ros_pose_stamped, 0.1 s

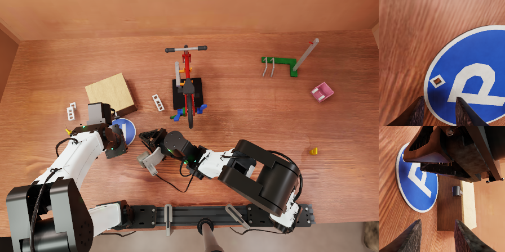R 255 194 76, 39 86 -33, 40 17 90, 30. L 249 290 32, 16 5 -99, 93 32 17, 30. Camera 60 23 786, 32 2 -95, -1 -100 -2
right_pose: {position: {x: 0.2554, y: 0.1940, z: 0.0757}, orientation: {x: 0.289, y: 0.764, z: 0.576, w: 0.035}}
right_gripper: {position: 0.0301}
left_pose: {position: {x: 0.2495, y: 0.2904, z: 0.0319}, orientation: {x: 0.578, y: 0.812, z: 0.069, w: 0.050}}
left_gripper: {position: 0.0296}

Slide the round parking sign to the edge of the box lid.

right_pose: {position: {x: 0.2553, y: 0.1939, z: 0.0756}, orientation: {x: 0.289, y: 0.764, z: 0.576, w: 0.035}}
right_gripper: {position: 0.0297}
left_pose: {position: {x: 0.2636, y: 0.2959, z: 0.0570}, orientation: {x: 0.577, y: 0.810, z: 0.086, w: 0.060}}
left_gripper: {position: 0.0301}
